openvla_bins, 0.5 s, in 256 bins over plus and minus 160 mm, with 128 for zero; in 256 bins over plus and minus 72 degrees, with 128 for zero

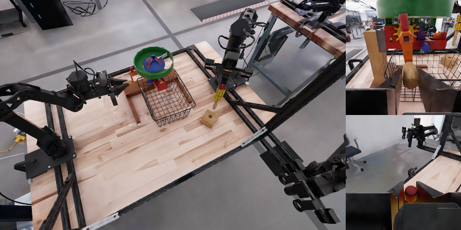R 190 -110 627, -30 95 -11, -94 -28 17, 15. L -221 -148 768, 90 -31 29, 42 80 -44, 19. Camera 774, 1 -50 -87

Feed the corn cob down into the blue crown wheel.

128 128 127 128 128 128 0 128 128 128 128 128 128 0
